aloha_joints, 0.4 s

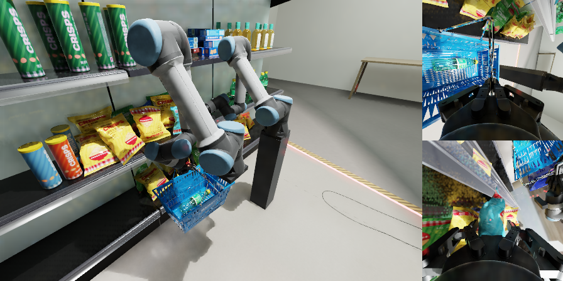R joints -179 -47 137 -222 -30 155, 446 102 708, 33 86 -38, -85 45 28, 72. L joints -159 -59 153 -160 -129 35, 198 302 573, -7 -71 -71, -6 -70 71, 6. Camera -398 804 1207, 58 -63 -51, -74 -68 0
[-2.772, -1.030, 2.674, -2.796, -2.257, 0.606, 0.07, -3.132, -0.823, 2.388, -3.880, -0.532, 2.701, 0.85]

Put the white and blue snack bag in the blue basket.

[-2.772, -1.030, 2.674, -2.796, -2.257, 0.606, 0.00, -3.119, -0.810, 2.376, -3.891, -0.539, 2.716, 0.85]
